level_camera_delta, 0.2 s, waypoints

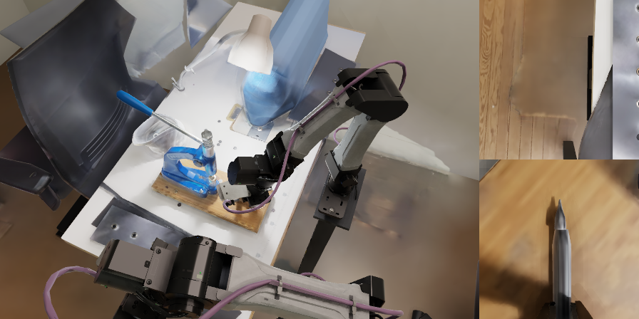R 6 940 496, -38 92 9, -32 -23 92, 6. L -163 654 169, -45 87 18, 37 0 93, 90. Camera 977, 0 83 55, 100 0 0

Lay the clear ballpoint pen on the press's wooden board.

R491496490495499504494 L500500500
